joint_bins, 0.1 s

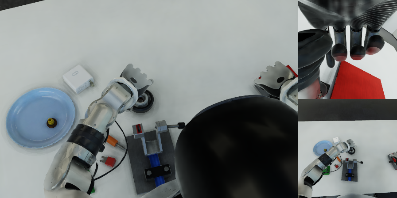R joints 7 -73 15 -10 -51 4 19, 268 -306 58, 4 -25 -97, -99 -16 1, 29, tips -6 -69 136, -7 -112 134, 5 -76 88, 19 -80 85, 30 -85 75. L joints -43 23 -44 19 65 -12 -31, 363 19 46, 14 14 -98, 65 -76 -2, 80, tips -12 51 137, -13 149 129, 7 79 84, 22 81 85, 36 82 77. Camera -32 94 714, 48 -14 -86, -27 -96 0

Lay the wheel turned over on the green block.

128 128 128 128 128 128 128 82 128 128 128 128 128 128 128 128 128 128 128 128 128 128 128 128 128 128 127 128 128 128 252 128 128 128 128 128 128 128 128 128 128 128 128 128 128 128
